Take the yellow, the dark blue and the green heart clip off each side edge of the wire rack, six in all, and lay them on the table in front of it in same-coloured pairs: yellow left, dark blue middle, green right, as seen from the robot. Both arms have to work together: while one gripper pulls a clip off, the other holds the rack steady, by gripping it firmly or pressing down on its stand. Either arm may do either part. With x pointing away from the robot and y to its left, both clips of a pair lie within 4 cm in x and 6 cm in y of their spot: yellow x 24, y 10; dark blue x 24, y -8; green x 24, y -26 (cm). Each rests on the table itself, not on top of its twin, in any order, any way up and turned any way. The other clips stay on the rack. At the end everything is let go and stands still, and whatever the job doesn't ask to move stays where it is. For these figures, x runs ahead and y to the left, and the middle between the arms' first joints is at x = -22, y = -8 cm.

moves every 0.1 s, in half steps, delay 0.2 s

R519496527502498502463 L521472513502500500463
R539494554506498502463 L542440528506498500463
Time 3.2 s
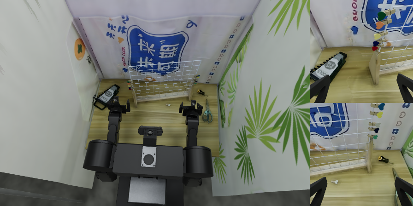C563 R557773392507537593600500493099e561782277 L440772398506538593600499494099e423783284

R565486589516496505477 L565408549520500497477
R572484602523492511500 L577392556528500496500
R572498602525492513500 L561418555526498499500
R561504599527490517500 L555436557526498497500
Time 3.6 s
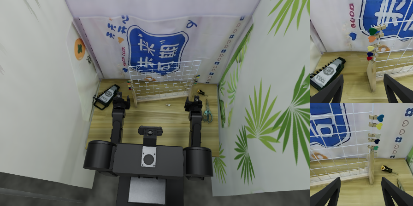C563 R564769406499526597600506500061e567781285 L448761405502532595600501498061e429784292

R549510591525490517500 L535466554518498499500e511492557
R541512586521492517500 L531484552514500499500e497490552
R530512572515494513500 L521492547510502503500
R522510565511496509500 L508500540
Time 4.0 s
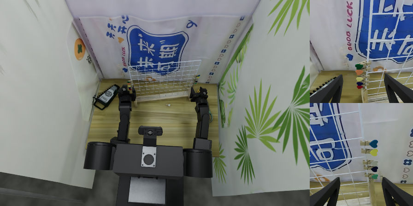C563 R571767424487503599598516512061e574776299 L456751414500516599600499500061e435783303

R513506551506498508500 L502500528
R502506542 L501498520
R497502526 L501496512e479494517
R495500518 L500494508e475494515
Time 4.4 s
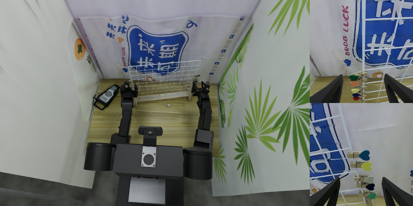C563 R574768434486497599597520514061e576773309 L457752419500516599600500500061e434782308

R495498510 L502492506
R494496508 L502494506
R494494506 L504494506
R494494506 L502494506
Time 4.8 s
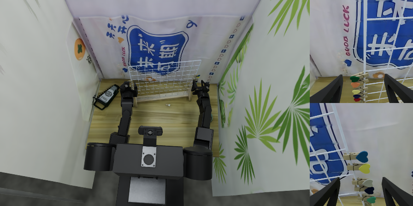C563 R574769436486497599597521514061e576772311 L456752420500516599600500500061e432781309

R496492504 L500494504
R496494504
R496494504
R498498502
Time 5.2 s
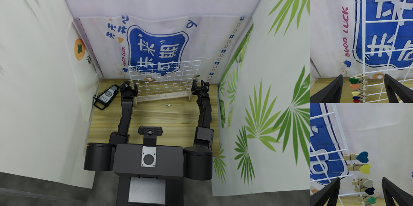C563 R574768436486497599597520514061e576772311 L457751420500515599600500499061e432781309

hold
hold
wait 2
R498498506 L501500510500498500487
R497498510502498500500 L501500520502498500487
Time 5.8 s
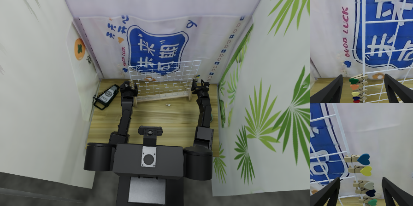C563 R573768436486496599597520515061e576771312 L457751420501515599600500499061e432781310

R497494516 L504502530500500500479
R499496520 L504506534498500500486
R497496518 L502504534498500498481
R497498516 L500504530498500498489e492488529
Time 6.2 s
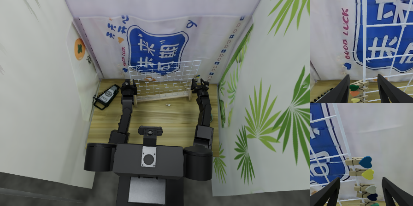C563 R573767439485495599597521516061e576771314 L457751425500514599600501500033e432780314

R499500510 L499504520500498500487e489492521
R498502508 L499504512500500502493
R498502504 L502506504498500500482
L500502500500500500486
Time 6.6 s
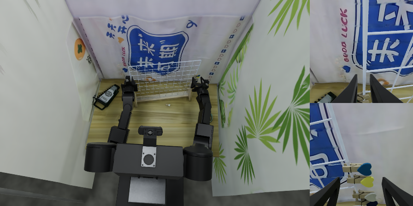C563 R573767441485495599597520516061e577769316 L457751430500514599600500500014e431778318

hold
hold
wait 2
R496498502500498500485
R494498502500498500485
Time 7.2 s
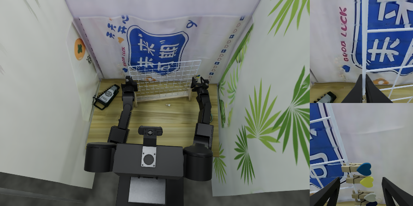C563 R573767441485496599597520516061e577769317 L457751430500515599600500500004e431778318

R496500500500500500474
R498500500500500500483
R498502498500500500492
R498502498500500500492
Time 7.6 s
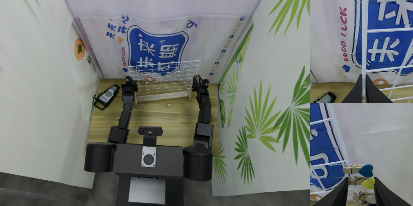C563 R572766442484495599597520516036e577769317 L457751430500515599600500500004e431778318

R506504498500500500492
R514508497
R526512495
R538516494
R548514493
R556514493
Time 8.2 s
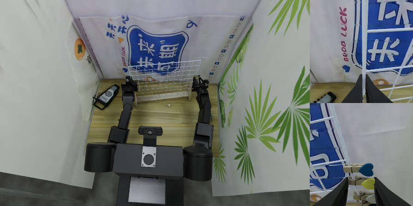C563 R572767441483494598596520518036e577769317 L457751430500514599600500500004e431778318

R552510493
R546504493
R530496496
R526494499
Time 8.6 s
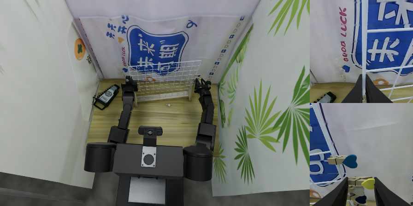C563 R578770440483496598597519518037e580768316 L457751430500514599600500500004e431778318

R524492499
R524492499
R524492499
R524490499
R518492499
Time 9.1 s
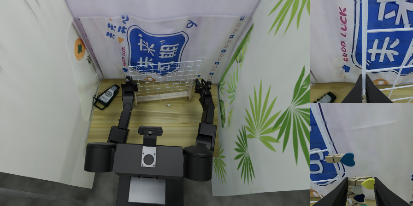C563 R578771440483496599597520517037e581767316 L457751430500514599600500500004e431778318

R510496499
hold
hold
hold
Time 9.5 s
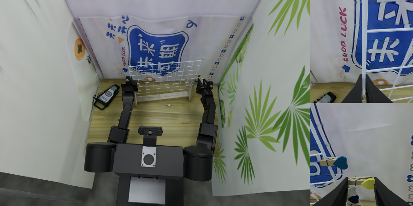C563 R581770440484496599597520516037e581768315 L457751430500514599600500500004e431778318

R495502478498498500490
R486508455498496498490
R446524425496490492490
R411556407485486487490
R375566411483480485490
R344560424485474485490
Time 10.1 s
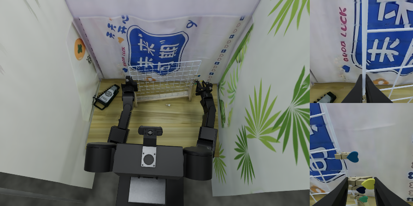C563 R576773430481501598597517519037e580771308 L457751430500514599600500500004e431778318

R328558435485472485490
R332564435483474485490
R338570439481474485490
R337572441481474487490
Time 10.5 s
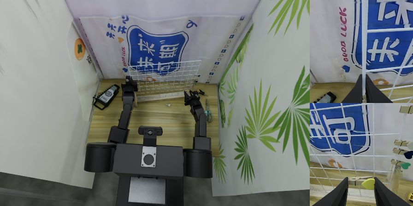C563 R549784419468516593595508531037e573777298 L457751430500514599600500500004e431778318

R337572445481474487490
R337574445481474487490
R339578447479474485490
R341584449477476485490
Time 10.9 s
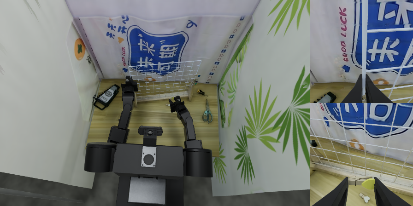C563 R521797411456531584589501545037e564780296 L457751430500514599600500500004e431778318

R341590449477476487490
R341588453479474487490
R345590456479474485490
R350584468479476485490
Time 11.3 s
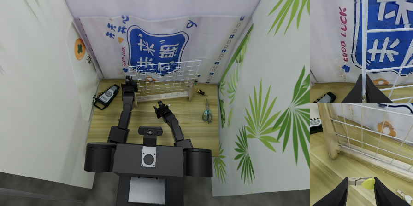C563 R493813402449548571581499558037e552782300 L457751430500514599600500500004e431778318

R364578473483480487490
R376578471485480487490e439480565
R408574471485484489490e457478558
R433566476489486491490
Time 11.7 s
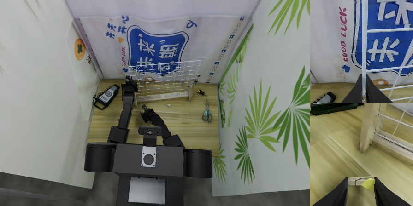C563 R469828399446560559573499568037e541780309 L457751430500514599600500500004e431778318

R455550482494492494490
R461540480494492494490
R473526485496494496490
R481518491
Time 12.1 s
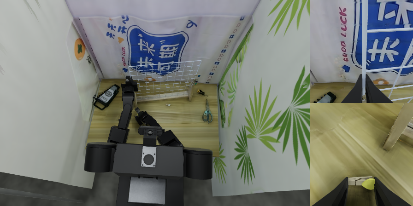C563 R461839396446565553570500572037e535777317 L457751430500514599600500500004e431778318

R484508493e499490520
R483508489e501492518
R485506487502492496490
R500508492
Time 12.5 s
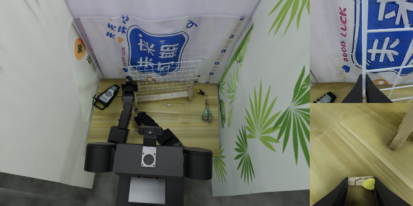C563 R458840396445565552569501572037e534775320 L457751430500514599600500500004e431778318

R500506494502496498520
R500506494502496498520
R502506496500498498514
hold
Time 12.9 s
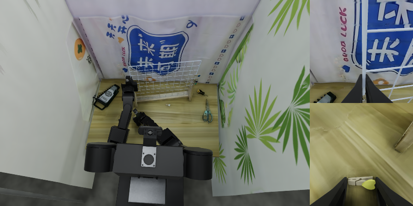C563 R458841396445565552569500573053e534775321 L457751430500514599600500500004e431778318

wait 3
R504482500
R512464501502502502500
R547432511511510509500
R573418508511516517500
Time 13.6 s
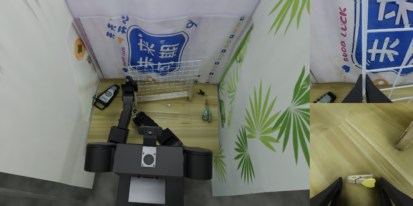C563 R460838397446566552568498573054e537776319 L457751430500514599600500500004e431778318

R607416508515522523508
R627412521519524523508e597516437
R634410527519526523505e591506443
R636414529521526523500
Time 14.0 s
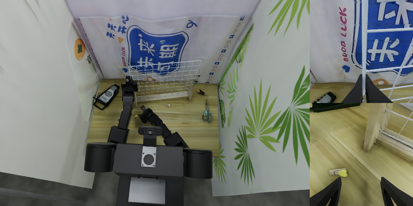C563 R479823400446555564577500564060e550779310 L457751430500514599600500500004e431778318

R634422525521526525500
R637432521519526523500
R646438524517526523500
R646438528519526521500
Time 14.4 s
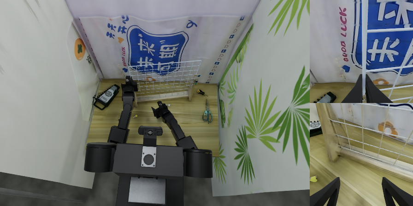C563 R506808408452537580586504550061e566778303 L457751430500514599600500500004e431778318

R646442532519528521500
R644444530517526521500
R644450534517526521500
R651450542517528521500
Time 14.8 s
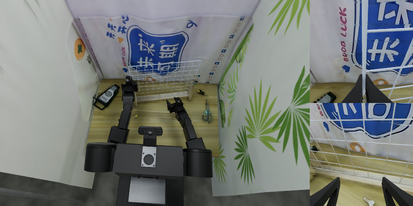C563 R533795415462518591592511537061e575776299 L457751430500514599600500500004e431778318

R645458552515528519500
R636448563517526517500
R607456560513520515500
R587470551509516512500
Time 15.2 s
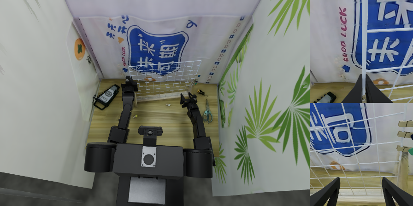C563 R559785424476502597595520523061e581773302 L457751430500514599600500500004e431778318

R558484541505512510500
R542490538504510508500
R526490533504506506500
R516494529500504506500
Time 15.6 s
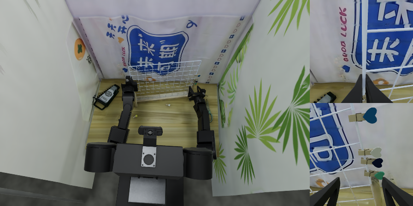C563 R570781433483496598596524517061e583769310 L457751430500514599600500500004e431778318

R505496524
R501498520
R497498516
R491498517
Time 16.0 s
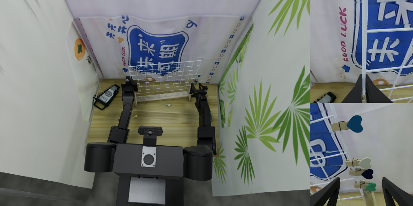C563 R574780438485496599596525515061e583767315 L457751430500514599600500500004e431778318

R487498515
R485498515
R487498511
R486500509
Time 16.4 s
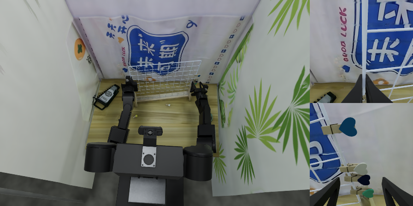C563 R574780440486495599596525515061e583766317 L457751430500514599600500500004e431778318

R486500505
R486500503
R486498503
R486498503
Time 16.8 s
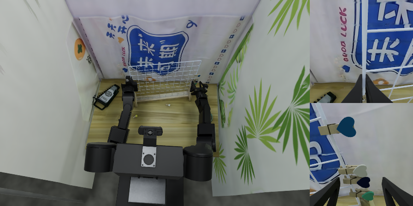C563 R574780441486496599596525515061e582766318 L457751430500514599600500500004e431778318

R486498503
R490498503
R496498500
hold
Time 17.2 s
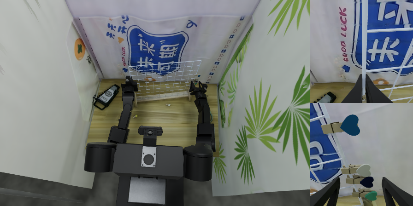C563 R572780441485495599595526515061e582766318 L457751430500514599600500500004e431778318

hold
hold
R500498500500500500485
R500498500500500500485
R500498500502500500474
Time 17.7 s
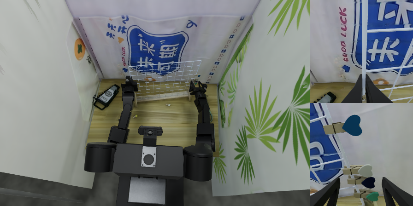C563 R572780441485495599595526515054e581766318 L457751430500514599600500500004e431778318

R500498500500500500483
R500500500500500500492
R502498500500500500492
R510504497500500500492
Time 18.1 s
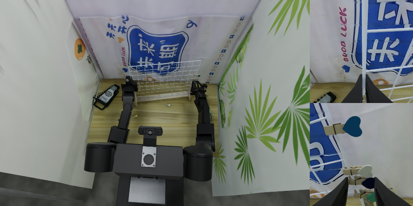C563 R572780441485495599595526516037e582766319 L457751430500514599600500500004e431778318

R518504497
R530508496
R538512496
R548516493
R556518491496504498490
R552516491496506498490
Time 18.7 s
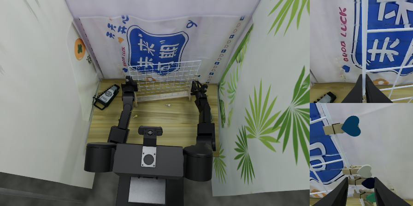C563 R573780441483493598595526519037e583765319 L457751430500514599600500500004e431778318

R540510496
R522502499
R518500499
R518498499
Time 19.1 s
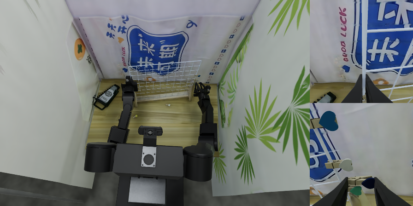C563 R579783440484495599595526516037e585764319 L457751430500514599600500500004e431778318

R516496499
R518498499
R518496499
R516498499
R510498499
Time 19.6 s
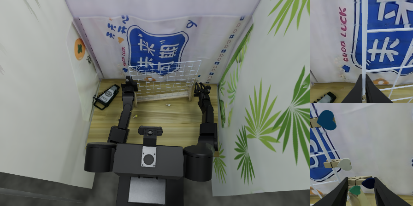C563 R580783440485495599595526516037e585764319 L457751430500514599600500500004e431778318

R504498502
hold
hold
hold
R492506472498498498490
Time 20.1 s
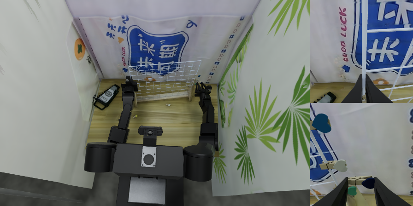C563 R581782440485495599595526515037e586764318 L457751430500514599600500500004e431778318

R485510445496498498490
R449528411488494493490
R416558390475490487490
R380558396473486483490
